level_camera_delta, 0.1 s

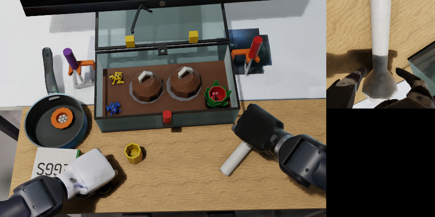R 183 811 278, 20 95 25, -75 -2 66, 45, tips 17 87 173, 17 147 187, 0 93 117, -19 97 120, -36 103 117. L -178 857 181, 0 100 -1, 76 1 64, 36, tips -4 91 164, -3 146 176, 10 97 112, 24 100 112, 41 104 109. Camera 874, -3 91 40, 100 4 0

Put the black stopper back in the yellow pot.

R500500500500500500506i500500500m500500500 L499493500500500500464
